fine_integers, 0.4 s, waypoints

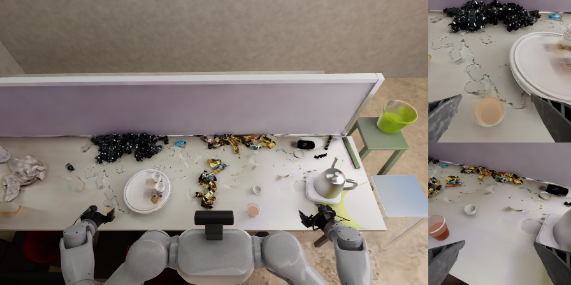R 249 -417 205, 76 27 -59, 35 -94 2, 82. L 267 542 134, 74 -2 -67, -1 -100 1, 83. Camera -171 -14 1333, 57 2 -82, 1 -100 -2
24863,-41693,20493,-26354,-4860,-13384,8205,26663,54198,13424,28582,-53,12628,8260

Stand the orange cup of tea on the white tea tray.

24863,-41693,20493,-26354,-4860,-13384,8205,22735,54787,11541,29555,2582,12120,8260
